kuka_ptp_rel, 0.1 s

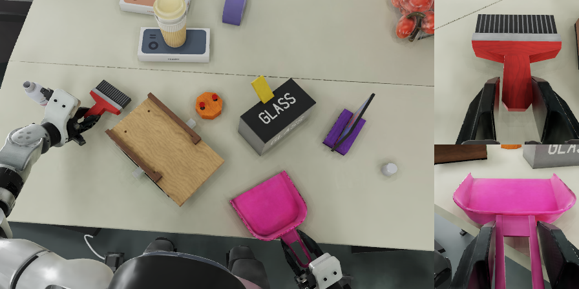R joints 39 -23 -10 -6 23 -25 52, 147 -164 30, 75 63 -21, 64 -77 -1, 34. L joints -37 80 -60 29 -74 -5 -31, 348 309 50, 74 -32 -59, -42 -90 -4, 24. Camera 70 -22 728, 34 6 -94, 16 -99 0

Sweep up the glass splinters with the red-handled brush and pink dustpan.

R: PTP_REL {A1 -0.07, A2 -0.13, A3 0.01, A4 0.07, A5 0.04, A6 0.04, A7 0.11}
R: GRIP(0.0)
L: PTP_REL {A1 0.99, A2 -3.12, A3 1.74, A4 3.87, A5 1.17, A6 -0.83, A7 -1.29}
L: GRIP(0.0)
